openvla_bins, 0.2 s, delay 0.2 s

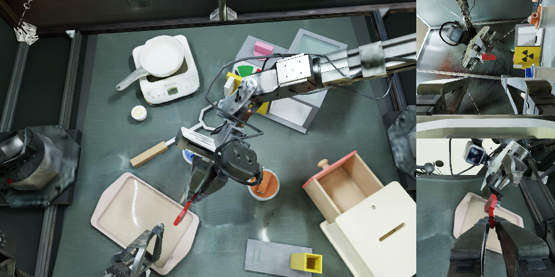R -27 103 553, -47 86 21, -86 -40 -31, 5. L -100 173 569, 58 -81 -8, 23 7 97, 48. Camera 732, -7 -36 -93

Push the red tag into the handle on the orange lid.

129 128 128 129 129 127 0 128 128 128 128 129 128 201
